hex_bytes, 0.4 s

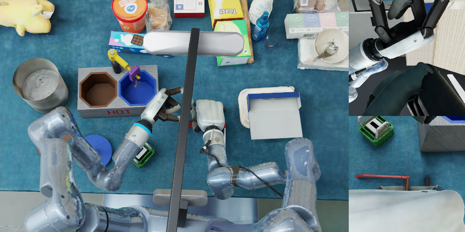R 59 1305 393, -53 85 0, -2 -1 100, 4, tips -11 106 105, -27 117 131, -31 81 85, -49 78 81, -63 79 64. L 48 1165 393, 98 -18 -8, 7 -3 100, 20, tips 15 100 115, 35 121 134, 29 80 71, 47 78 67, 63 84 55. Camera 1356, 0 95 30, 100 0 0

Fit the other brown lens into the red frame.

7A27F289A800800800FFF800800800800800800800800800800800800800800800800800800800800800B9E800800800800800800800800800800800800800800800
